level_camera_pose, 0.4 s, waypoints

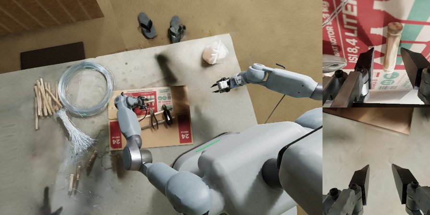R 337 1115 302, -52 86 -5, -32 -14 94, 31. L -95 1242 239, 43 89 18, -23 -8 97, 34. Camera 1262, 0 99 16, 100 0 0
R584779326448586495468486594031 L476810310543589518477492597034

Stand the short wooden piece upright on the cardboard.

R584779325449586495468486594032 L476810310543589518476492597000
